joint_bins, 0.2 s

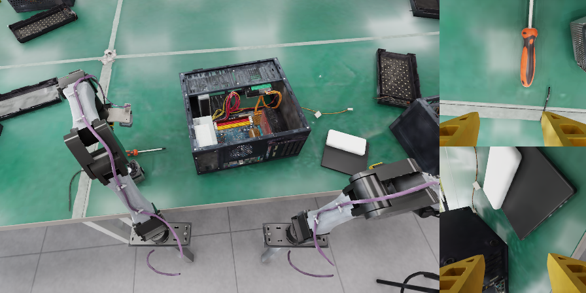R joints -82 102 67 -66 -53 -13, 171 -486 109, 78 23 -59, -57 -16 -81, 48. L joints 29 112 106 -81 0 110, 331 419 151, 4 2 -100, -99 -16 -4, 47. Camera -164 1 876, 50 3 -86, 1 -100 -3

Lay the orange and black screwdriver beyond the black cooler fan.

128 128 128 128 128 128 133 128 128 127 129 128 128 131
